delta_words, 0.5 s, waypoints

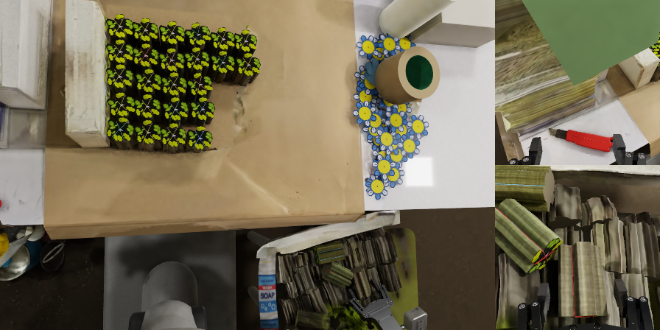R 487 841 -254, -27 65 71, 95 3 32, 63. L -427 415 -47, 32 58 75, 92 -2 -38, 71. Camera 699, 21 98 8, 98 -21 0

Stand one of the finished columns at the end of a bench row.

R left 1 down 6 near 2 tipaway 0 close 33
